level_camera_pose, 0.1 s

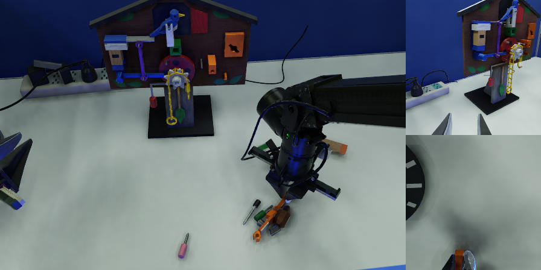R 160 603 396, 1 100 -2, 79 -2 -62, 5. L -285 431 381, 53 -9 84, 85 1 -53, 20. Camera 618, 0 73 68, 100 0 0
R540651349501600498579498438005 L429608345553491584585501447020

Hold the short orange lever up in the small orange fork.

R540645350500600499579500438000 L429608345553491584585501447019
